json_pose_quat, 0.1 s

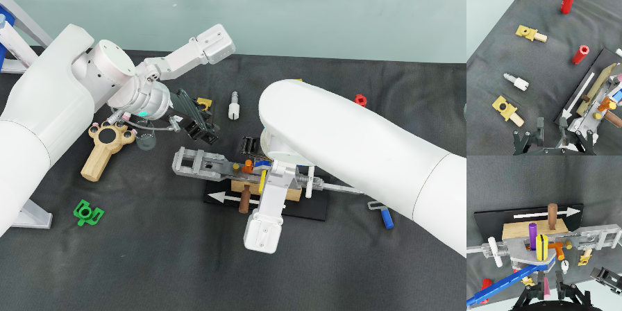R 546 26 147, 30 12 -95, 7 99 15, 16. L 617 126 118, 26 -50 -83, -85 -52 4, 22. Camera 141 45 955, 45 4 -89, 8 -100 0
{"right": {"position": [0.546, 0.026, 0.147], "rotation": [0.147, 0.047, 0.986, 0.068], "gripper": 0.016}, "left": {"position": [0.617, 0.126, 0.118], "rotation": [0.163, 0.837, -0.462, 0.246], "gripper": 0.022}}

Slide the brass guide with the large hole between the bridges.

{"right": {"position": [0.547, 0.028, 0.146], "rotation": [0.145, 0.052, 0.986, 0.071], "gripper": 0.015}, "left": {"position": [0.624, 0.132, 0.116], "rotation": [0.139, 0.871, -0.403, 0.242], "gripper": 0.023}}
